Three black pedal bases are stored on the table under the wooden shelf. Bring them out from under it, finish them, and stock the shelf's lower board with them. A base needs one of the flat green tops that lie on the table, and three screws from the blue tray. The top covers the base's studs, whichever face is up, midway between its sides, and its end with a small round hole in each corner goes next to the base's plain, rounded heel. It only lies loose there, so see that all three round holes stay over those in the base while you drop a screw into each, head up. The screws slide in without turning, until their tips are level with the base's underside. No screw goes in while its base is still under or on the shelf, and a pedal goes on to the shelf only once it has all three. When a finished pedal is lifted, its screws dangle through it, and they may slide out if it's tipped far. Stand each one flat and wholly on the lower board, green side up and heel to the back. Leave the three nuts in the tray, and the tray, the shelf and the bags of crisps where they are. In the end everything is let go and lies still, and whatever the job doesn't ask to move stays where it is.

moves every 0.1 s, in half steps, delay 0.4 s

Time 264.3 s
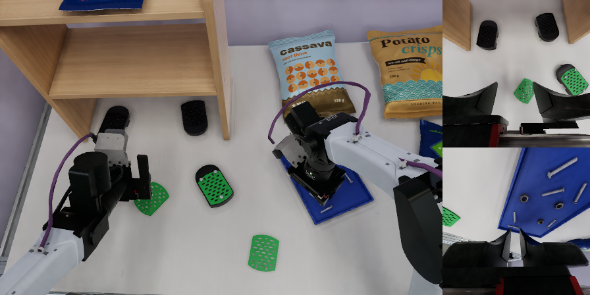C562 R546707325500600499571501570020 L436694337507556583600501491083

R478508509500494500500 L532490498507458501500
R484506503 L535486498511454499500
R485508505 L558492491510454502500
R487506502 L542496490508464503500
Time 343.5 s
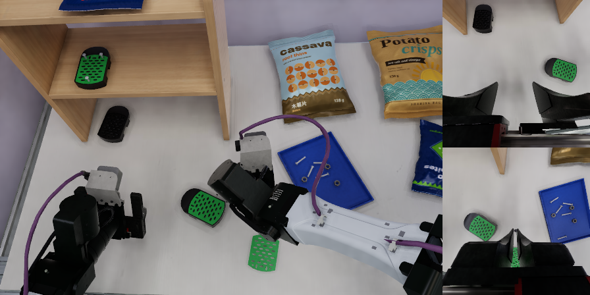C562 R505693326491570571599499513006 L433694318512556582599500486082

R414414502548448530494
R413416500545448533494
R413422496546448535494
R412428494544446539494
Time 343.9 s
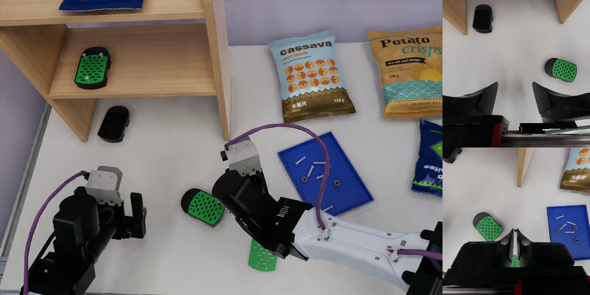C562 R499690328474557578594497534006 L433694318512556582599500486082

R415436495542446540494
R418446496539446539494
R421446494537448540494
R434456497532456538494
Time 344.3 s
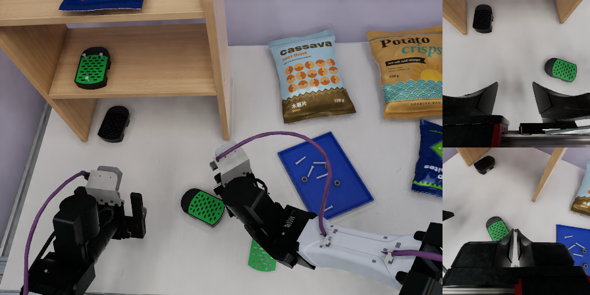C562 R490687329452542577584498554006 L433694318512555582599500486082

R440468496527462533494
R456482493519472524494
R471490494515480517494
R480484496512488514494
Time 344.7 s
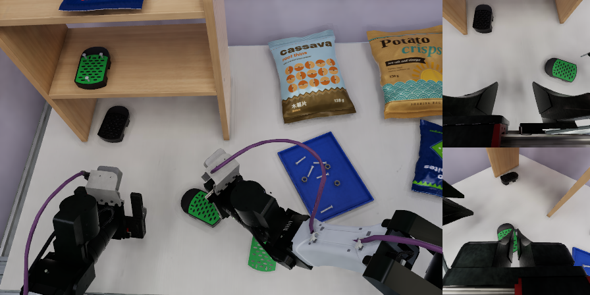C562 R480688329431527567570501572006 L433694318512555582599500486082

R485478501511492513494
R487472502511494513494
R489472501510496511494
R490470503510496511494
